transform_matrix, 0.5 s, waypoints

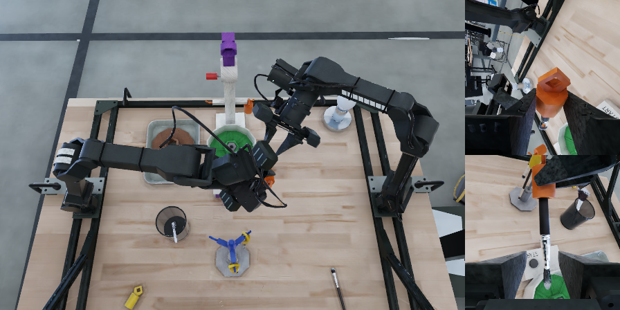R 88 -93 234, -58 48 -65, 25 87 42, 37. L -1 -76 258, 22 -75 -63, -43 50 -75, 28. Camera -294 4 1020, 42 1 -91, 0 -100 -1
right matrix: -0.773 0.250 -0.582 0.088 -0.082 0.871 0.484 -0.093 0.628 0.422 -0.653 0.234; gripper: 0.037
left matrix: -0.876 -0.426 0.225 -0.001 -0.435 0.502 -0.747 -0.076 0.205 -0.753 -0.625 0.258; gripper: 0.028

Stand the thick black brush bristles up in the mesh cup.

right matrix: -0.776 0.243 -0.582 0.081 -0.089 0.872 0.482 -0.087 0.625 0.426 -0.654 0.230; gripper: 0.032
left matrix: -0.876 -0.426 0.227 -0.001 -0.437 0.500 -0.748 -0.076 0.205 -0.754 -0.624 0.259; gripper: 0.000
